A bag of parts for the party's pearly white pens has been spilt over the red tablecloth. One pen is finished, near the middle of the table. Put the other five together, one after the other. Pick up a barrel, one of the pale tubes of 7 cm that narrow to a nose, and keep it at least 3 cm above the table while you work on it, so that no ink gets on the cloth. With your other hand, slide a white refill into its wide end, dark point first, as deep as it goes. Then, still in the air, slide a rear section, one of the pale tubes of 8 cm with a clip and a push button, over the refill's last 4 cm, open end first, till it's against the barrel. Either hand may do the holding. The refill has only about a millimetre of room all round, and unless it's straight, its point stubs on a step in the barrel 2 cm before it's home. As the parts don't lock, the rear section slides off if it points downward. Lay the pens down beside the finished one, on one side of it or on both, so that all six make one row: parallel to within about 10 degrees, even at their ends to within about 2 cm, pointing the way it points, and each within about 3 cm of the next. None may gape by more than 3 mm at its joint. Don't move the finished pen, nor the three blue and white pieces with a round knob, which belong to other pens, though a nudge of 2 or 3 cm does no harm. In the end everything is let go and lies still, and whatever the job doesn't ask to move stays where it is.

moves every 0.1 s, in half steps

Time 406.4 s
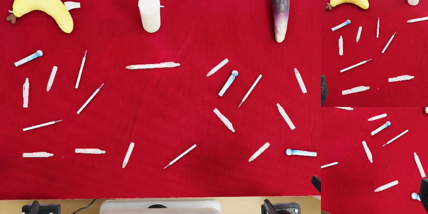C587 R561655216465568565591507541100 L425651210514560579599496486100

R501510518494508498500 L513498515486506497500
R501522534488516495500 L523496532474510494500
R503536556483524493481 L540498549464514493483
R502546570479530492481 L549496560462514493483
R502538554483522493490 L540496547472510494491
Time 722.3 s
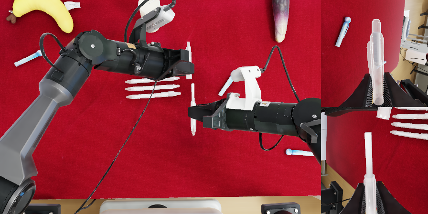C587 R512664254419558508559578520010 L512664276582557498557418505010

L512464495507502493490
L508474497504502494490
L504488498
L502496500
hold
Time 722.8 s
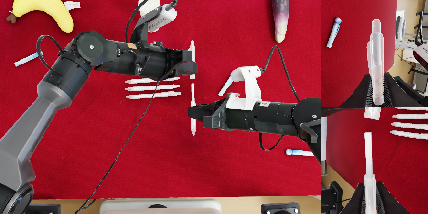C587 R512664254419558508559578520010 L514660276584555499555416502010

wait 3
L501502492500504500490
L501502488500508500490
L501504484500506500490
L501504484
L501506486
L499506486
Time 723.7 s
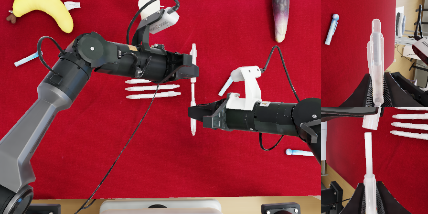C587 R512664254419558508559578520010 L514660273584555497555416500010

L499506488
L499506490
L499504492
L499502492
L496500494
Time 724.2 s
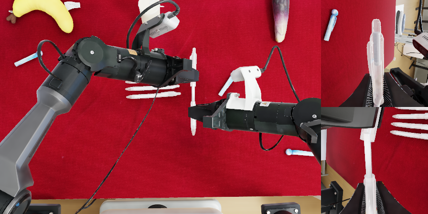C587 R512664254419558508559578520010 L514660271584554496555416500010

L496498494
L498500494
L498500494
L498500494
L498500494
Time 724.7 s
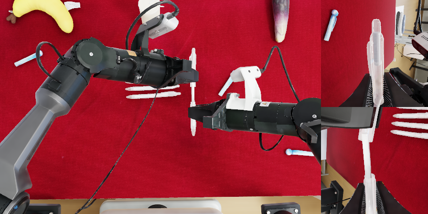C587 R512663254419558508559579520010 L514660271584555497555416500010

L498500496
L498500496
L498500496
L498500496
L500502496
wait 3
L500500494508500501490
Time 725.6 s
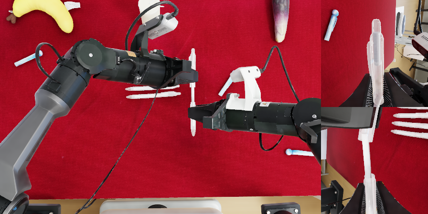C587 R512663254419558508558579520010 L514659271584555498555416501010

L501500492516498501490
L501500488526496500490
L501502488530496500490
L503502486532496499490
L503504486530498500490
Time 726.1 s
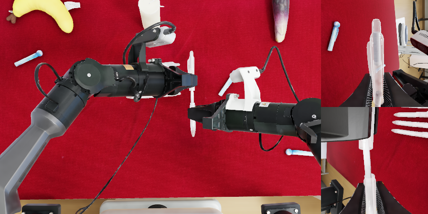C587 R512663254419558507558579520010 L513659269583554510555417489010

L505506486520498500490
L503506490512498501490
L501506490506498500490
L499504492
R498500498 L498502496
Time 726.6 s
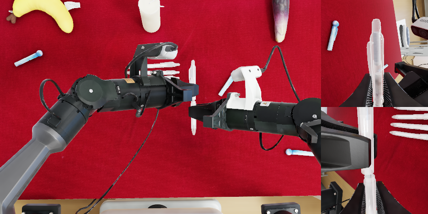C587 R512664254419559509559578520010 L514660265583554513555418484010

R498500498 L500502496
L500504494
L500504494
L500504494
L500504494
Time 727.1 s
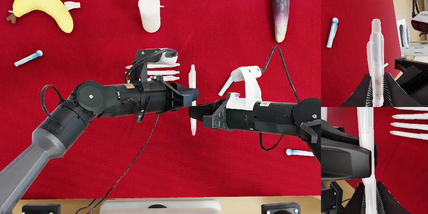C587 R512664254419559509559578520010 L514661263583554513555418484010

L500504494
L501504490
L501506486
L503506488
L503506490
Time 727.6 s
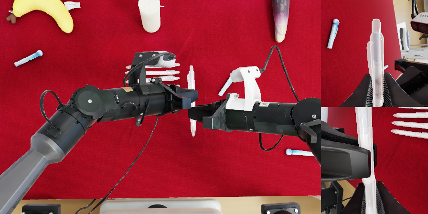C587 R512664254419558508559579520010 L514661262583553516555418484010

L503506490
L505506490
L505506490
L505506490
L503506490
L503504490
L503504492
